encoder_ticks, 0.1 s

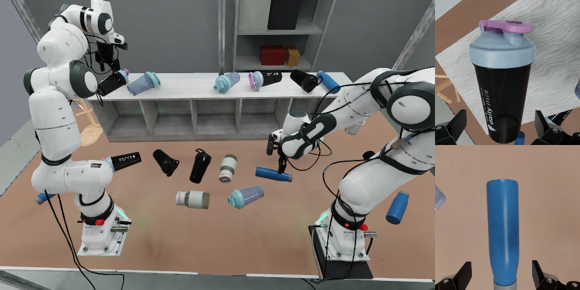R joints 28 -10 11 -166 6 156 -42, 274 -312 98, 0 1 -100, 97 -24 0, 79. L joints 7 23 -7 -65 16 85 29, 651 633 437, -7 22 -97, -45 -88 -17, 88. Camera -441 -3 967, 71 2 -70, 2 -100 -1
2362,1934,2171,165,2116,3822,1565,79,2129,2315,1973,1312,2233,3019,2378,88

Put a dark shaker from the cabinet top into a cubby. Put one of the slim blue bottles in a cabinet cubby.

2346,2027,2175,171,2070,3896,1596,78,2145,2274,1975,1198,2227,3100,2366,89
